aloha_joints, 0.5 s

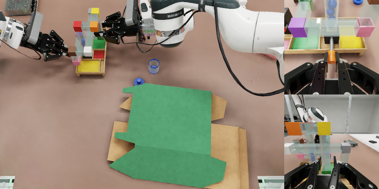R joints 7 85 63 -66 41 159 -121, 599 154 118, 4 98 -20, 100 -4 -1, 37. L joints 8 35 -17 -119 -69 133 143, 539 277 53, -1 -79 -61, -100 2 0, 16. Camera 20 -6 834, 40 -1 -92, -1 -100 1
[0.145, 0.608, -0.302, -2.081, -1.201, 2.321, 2.489, 0.18, 0.117, 1.478, 1.100, -1.150, 0.723, 2.769, -2.104, 0.41]

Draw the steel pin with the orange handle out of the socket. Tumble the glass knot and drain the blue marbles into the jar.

[0.145, 0.608, -0.303, -2.081, -1.201, 2.322, 2.489, 0.01, 0.169, 1.386, 0.995, -1.148, 0.688, 2.762, -1.965, 0.42]
